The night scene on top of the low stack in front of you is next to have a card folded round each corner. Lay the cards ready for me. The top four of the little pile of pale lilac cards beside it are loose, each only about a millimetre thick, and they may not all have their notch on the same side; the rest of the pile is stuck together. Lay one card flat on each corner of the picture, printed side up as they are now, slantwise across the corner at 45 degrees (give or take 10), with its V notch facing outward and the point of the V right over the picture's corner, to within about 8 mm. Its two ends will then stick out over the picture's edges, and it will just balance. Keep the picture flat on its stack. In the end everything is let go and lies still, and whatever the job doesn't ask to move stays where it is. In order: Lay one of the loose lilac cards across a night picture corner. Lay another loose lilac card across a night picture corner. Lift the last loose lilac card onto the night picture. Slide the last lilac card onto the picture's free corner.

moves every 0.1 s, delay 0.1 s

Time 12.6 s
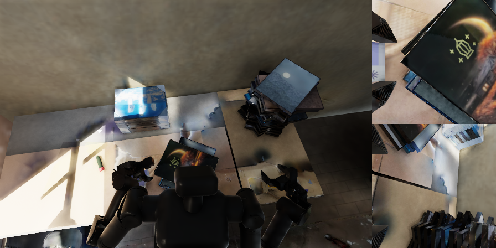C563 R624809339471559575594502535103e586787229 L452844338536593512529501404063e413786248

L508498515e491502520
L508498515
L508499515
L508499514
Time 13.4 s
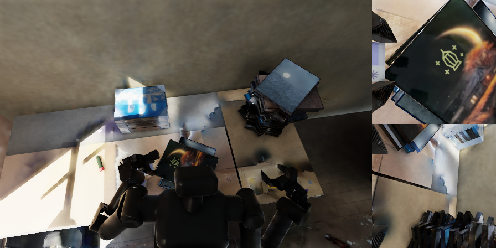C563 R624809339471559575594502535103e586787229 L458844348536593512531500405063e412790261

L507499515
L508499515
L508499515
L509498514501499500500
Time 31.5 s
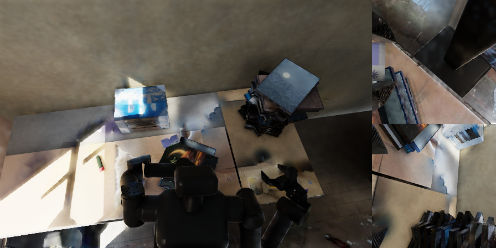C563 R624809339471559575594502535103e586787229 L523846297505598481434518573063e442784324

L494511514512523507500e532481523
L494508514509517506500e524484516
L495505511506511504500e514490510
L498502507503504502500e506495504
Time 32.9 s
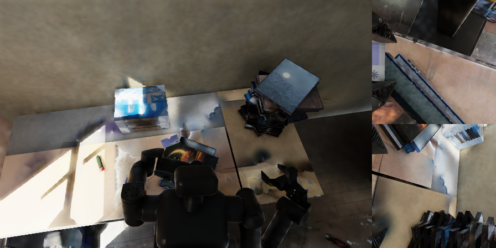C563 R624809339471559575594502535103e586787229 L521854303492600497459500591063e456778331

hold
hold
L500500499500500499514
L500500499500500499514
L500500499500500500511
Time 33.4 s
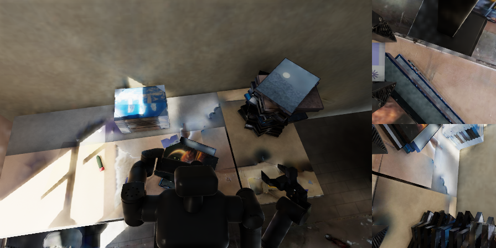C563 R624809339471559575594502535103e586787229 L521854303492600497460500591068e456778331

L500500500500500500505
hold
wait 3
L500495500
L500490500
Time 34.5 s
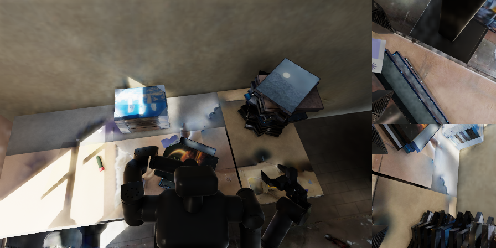C563 R624809339471559575594502535103e586787229 L514847303493600495446501584091e445774333

L460475513501480500500
L461475511501480501500e448473493
L462476510500480501500e450468492
L461475514501480501500
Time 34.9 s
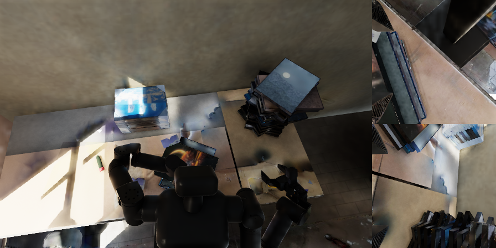C563 R624809339471559575594502535103e586787229 L499837308495600493424501565093e424766333

L476485509501488500500
L491495505501497500500
hold
hold
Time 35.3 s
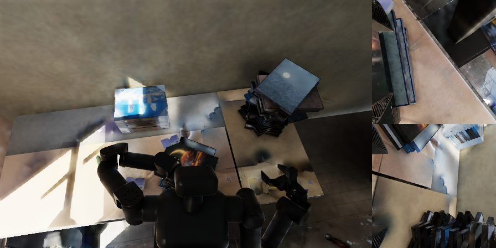C563 R624809339471559575594502535103e586787229 L492832311495600493416500554093e413759329

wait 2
L501500500500499499500e500501499
L504500499499497498500e499504497
L508500498496495497500e499509494
L512500497494493496500e499513491
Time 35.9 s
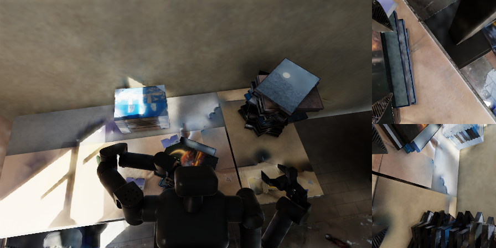C563 R624809339471559575594502535103e586787229 L493832311497600492415502552093e412760328

L514500499493490495500e498517487
L516500498491488494500e496520483
L516501499489485493500e495521479
L515501501488483492500e494522475
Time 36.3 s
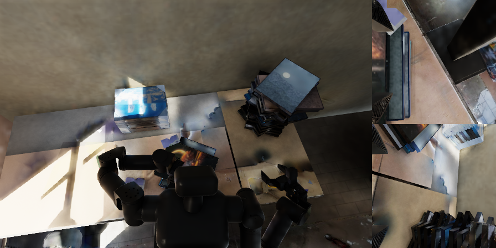C563 R624809339471559575594502535103e586787229 L499831311507598481409514539093e411767323

L512502503487481492500e493523471
L508503505485479493500e492522467
L503505507484477493500e492521464
L497507509484476493500e491518461
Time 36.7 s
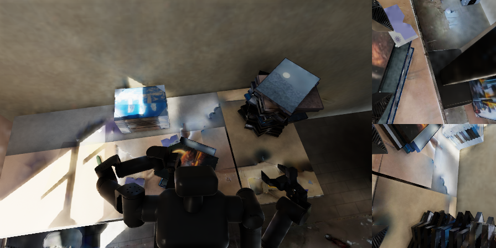C563 R624809339471559575594502535103e586787229 L504831313524591467404528509093e408775312

L489510510483475494500e490515458
L482512511483474495500e490512457
L474515511484473497500e489508455
L467518509484473498500e489503455
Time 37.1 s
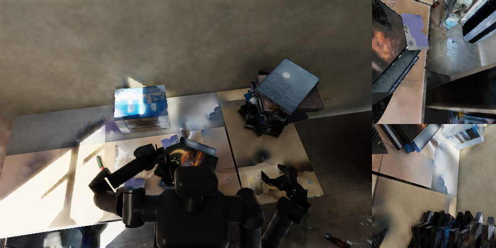C563 R624809339471559575594502535103e586787229 L499833319544580460411533468093e404780297

L460520508485473499500e488499456
L452522506486473500500e489495457
L447521503486474501500e489492458
L443521499487476502500e489489461
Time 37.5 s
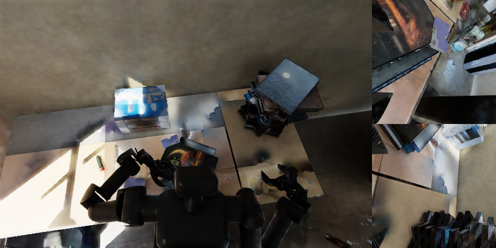C563 R624809339471559575594502535103e586787229 L483839325560572465431525432093e399779280

L441519497489477503500e490486465
L440517495490478504500e490483467
L441515493491480504500e491482471
L443512491492482505500e492482475
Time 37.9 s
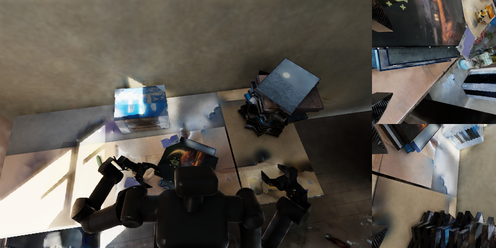C563 R624809339471559575594502535103e586787229 L460845327567570476456512411093e394774267

L447509491494484505500e492482478
L453506491495486504500e493483482
L459504491496489504500e495485486
L467503493497492504500e496488490
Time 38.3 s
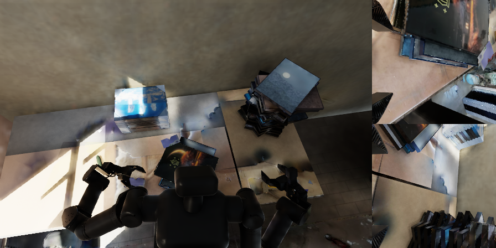C563 R624809339471559575594502535103e586787229 L440848326568572486476503403093e391768260

L476502495498494503500e497491493
L485501496498496501500e498495496
L493501497e499498499
L498501499
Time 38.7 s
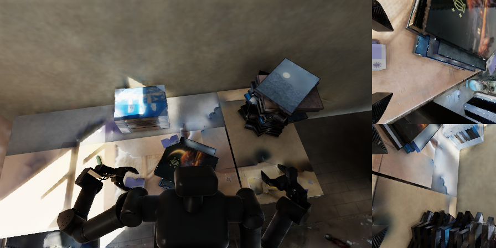C563 R624809339471559575594502535103e586787229 L432848325567574489484500401093e390765257

hold
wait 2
L497508501501499501500e503506500
L495529503501498502500e512522503
L501551505501497501500e524540511
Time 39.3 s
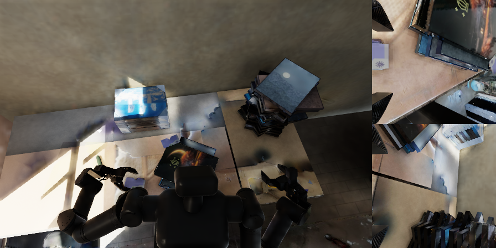C563 R624809339471559575594502535103e586787229 L431852325565575490484500401093e392767258

L516560509500498499500e531548520
L529553512500501497500e532544527
L527533513501502497500e523530523
L515512510e511513512
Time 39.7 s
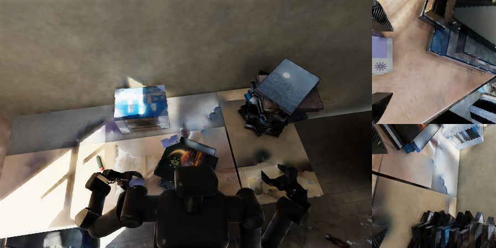C563 R624809339471559575594502535103e586787229 L436873325565575489484499401093e401782263

L504502506
hold
hold
hold
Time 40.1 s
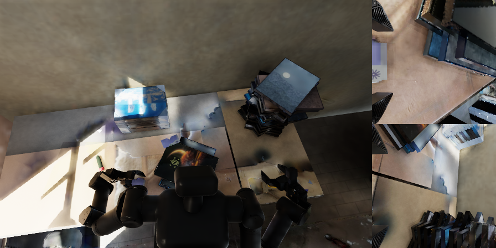C563 R624809339471559575594502535103e586787229 L439875327566574489484500401093e404785266

hold
L504505500500499500488
L508509500500498500488
L507507499499499500490
L503502500499500500472
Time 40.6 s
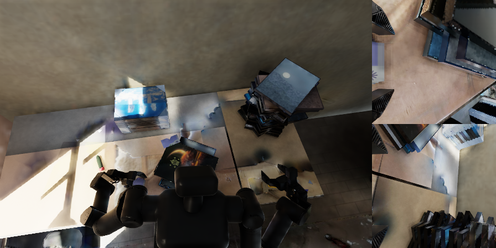C563 R624809339471559575594502535103e586787229 L440877327566574490485500401083e405786266

L500500501500500500475
L499500500500500500482
L499500499500500500494
L500500500500500500495
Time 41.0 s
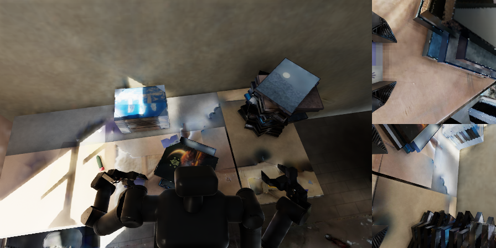C563 R624809339471559575594502535103e586787229 L441877327566574490485500401063e405786265

L500500500500500500495
L500500500500500500495
L500494500500500500505
L500487500
L499477499
L499470498
L499477502500492500500
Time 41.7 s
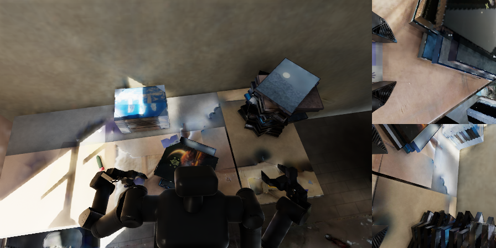C563 R624809339471559575594502535103e586787229 L441871328567574490485500401063e403784262

L498486506500484500500
L499490505499481500500
L500489505500480500500
L501489506500480500500
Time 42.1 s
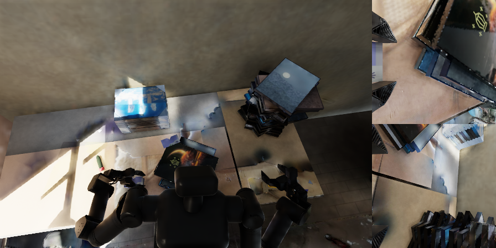C563 R624809339471559575594502535103e586787229 L440864332566575506508500400063e403780252

L500490505499481499500
L500489507500481499500
L500489508500480500500
L501488507500480500500
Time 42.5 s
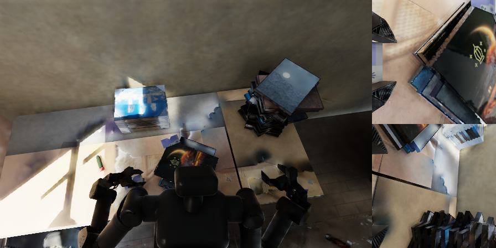C563 R624809339471559575594502535103e586787229 L439860336562575524537500407063e409780241

L500488508501480499500
L500489508501480499500
L500489508500480500500
L500487509500481500500
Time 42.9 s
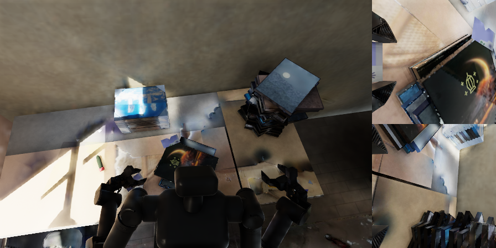C563 R624809339471559575594502535103e586787229 L438856339552575542563500422063e419781232

L500487510501481499500
L500488511501480499500
L500488510501480500500
L501486511501481500500e519503495
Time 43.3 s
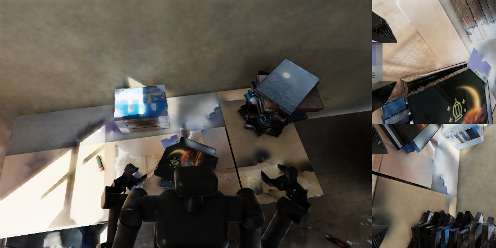C563 R624809339471559575594502535103e586787229 L437852343537575555582500443063e430783227

L501486512501481499500e515503497
L501487510501481499500
L502487511501480499500
L502486513501480499500e522510507
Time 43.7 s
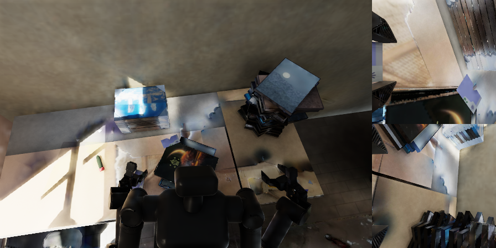C563 R624809339471559575594502535103e586787229 L436848347520575563595500470063e439785226

L502485514502481499500e519511510
L500486512501482500500
L502486513501481499500
L503488511502489499500
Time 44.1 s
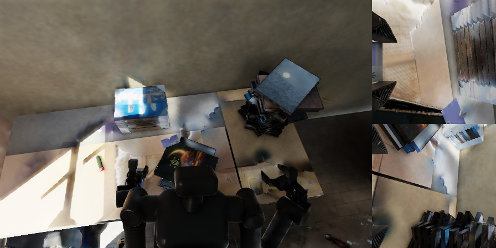C563 R624809339471559575594502535103e586787229 L435844351500575566600501499063e449790229

L503493507502498499500
L500498502
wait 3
L501499502e500500500
L503499505501499501500e499500501
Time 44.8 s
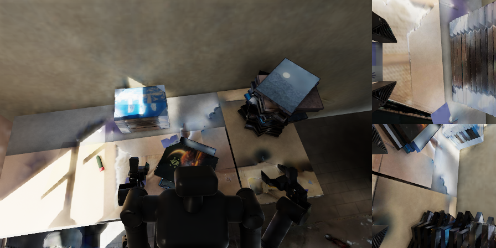C563 R624809339471559575594502535103e586787229 L436842353497574567600500505063e452792232

L506499510503499501500e496501501
L510499514504499501500e494501502
L511501515503498501500e492502504
L514500517503497501500e491503506
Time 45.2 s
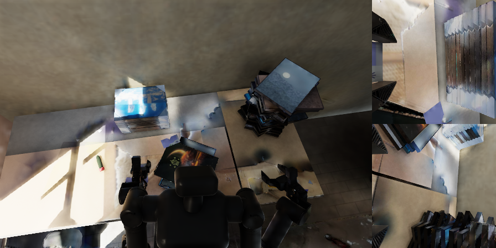C563 R624809339471559575594502535103e586787229 L438841357494571570600501507063e451792232

L514499517504496501500e490503506
L516500515504495500500e489502505
L515503510502494500500e488502505
L514505506501494499500e488503506
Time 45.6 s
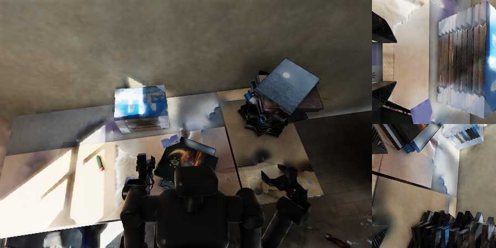C563 R624809339471559575594502535103e586787229 L444841363488568573599501516063e447793235

L513506502500493499500e488502506
L511509497498492499500e489502507
L510510494496492499500e489502507
L508510492496493499500e490502507
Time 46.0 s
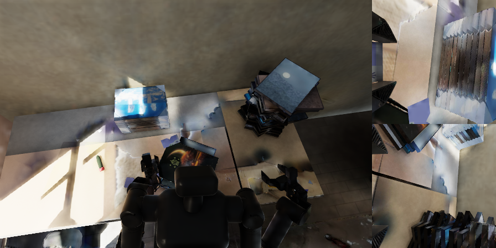C563 R624809339471559575594502535103e586787229 L448844363480569570596500528063e443794237

L506509491496494500500e491501505
L504510489495495500500e493501504
L504508492497496500500e495501503
L502505496e497500502
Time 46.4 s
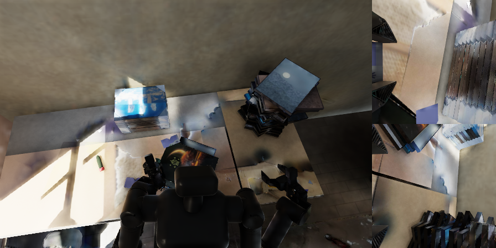C563 R624809339471559575594502535103e586787229 L450847359474573563593501537063e440795239

L502503498e498500501
hold
hold
hold
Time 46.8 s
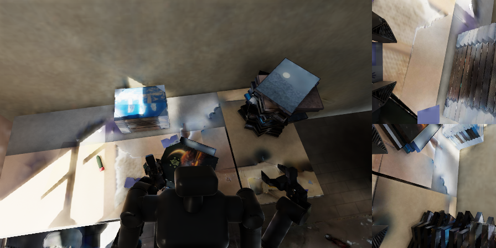C563 R624809339471559575594502535103e586787229 L450848358473573563593501538063e439795239

hold
L500505499e501501501
L501511498e502500500
L502513498e502500500
L502508498e501501501
L501503499
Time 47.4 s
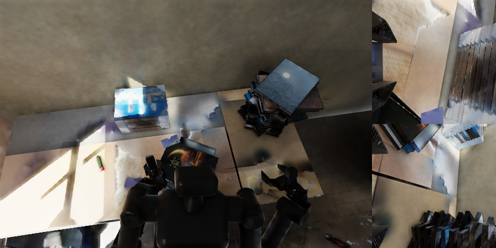C563 R624809339471559575594502535103e586787229 L451851358473573563593502538063e439794239

hold
hold
hold
L501500500499500500514
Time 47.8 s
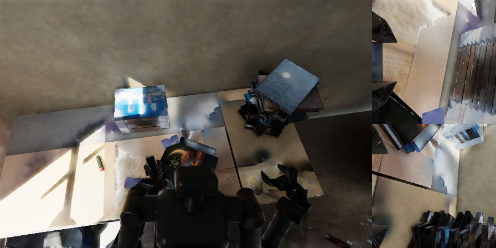C563 R624809339471559575594502535103e586787229 L451852358473573563593502538063e439794239

L500500500499500500514
L500499501500500500511
L500499501500500500505
hold
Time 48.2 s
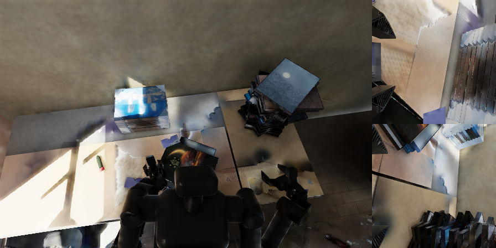C563 R624809339471559575594502535103e586787229 L451852357473574562593502538075e440795239

hold
hold
hold
L500492500
L500484500
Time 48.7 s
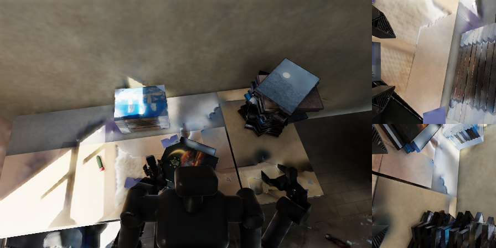C563 R624809339471559575594502535103e586787229 L451852357473574562593502538076e438794239

L495484499501508500517e468491499
L491489498501516500517e448481496
L483492494500520503513
L485493493500520502505
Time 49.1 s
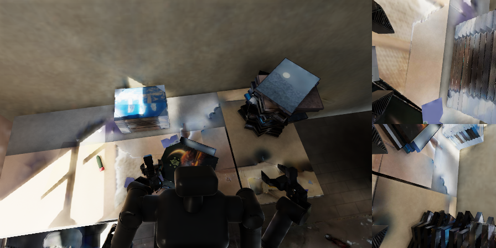C563 R624809339471559575594502535103e586787229 L450846357484573566597500524091e427790239

L485493493499520502500
L485494492499520502500
L485493493500520502500
L485495492499520502500
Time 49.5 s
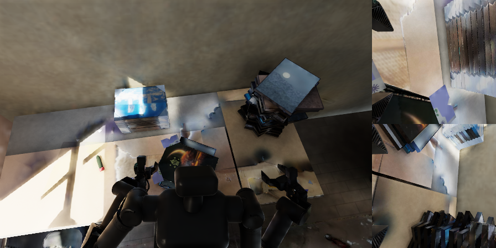C563 R624809339471559575594502535103e586787229 L446842356504573568600500494093e409777239

L485495492499520502500
L484495492499520502500
L485497490499520502500
L485497491499520502500
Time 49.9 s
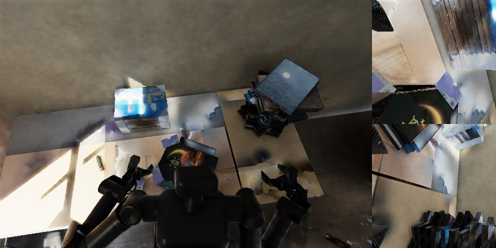C563 R624809339471559575594502535103e586787229 L441838355524572565594501465093e396762240

L485497490498519502500
L485496492499519502500
L486496492499519501500
L485497492499519501500
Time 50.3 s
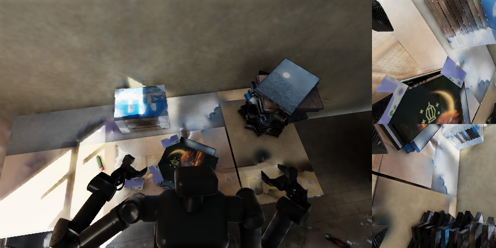C563 R624809339471559575594502535103e586787229 L437835352541573555579501439093e390752242

L489499496499511502500
L493502498
L499502498
L500501499
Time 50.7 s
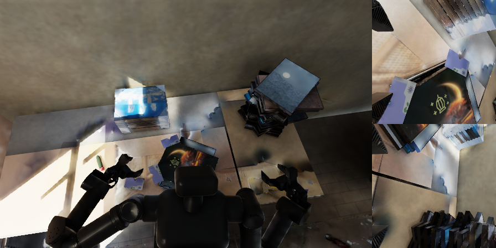C563 R624809339471559575594502535103e586787229 L434835351547574549571502429093e388748244

hold
L499501501501501500500e501502500
L495501505503503500500e503507499
L489502510505505500500e505514500
L485505513507507500500e507521501
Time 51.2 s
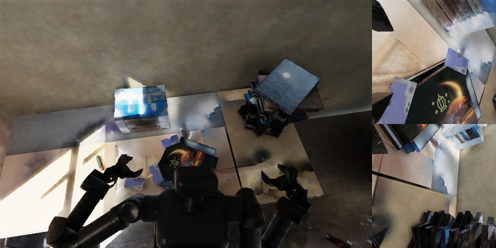C563 R624809339471559575594502535103e586787229 L433835352549572549567504426093e388750244

L485510510508511501500e509527503
L488517504507515502500e511531506
L493525496504518503500e512535511
L498534488501521505500e513536516
